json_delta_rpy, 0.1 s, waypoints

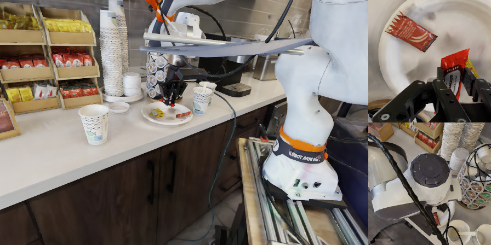R 443 -237 70, 14 -4 -99, 63 77 6, 31. Camera 267 536 397, 12 -88 -47, -98 -18 9

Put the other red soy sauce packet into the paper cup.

{"arm": {"position": {"x": 47.8, "y": 82.5, "z": 69.5}, "rotation": {"roll": 16.7, "pitch": 7.1, "yaw": -10.8}}}
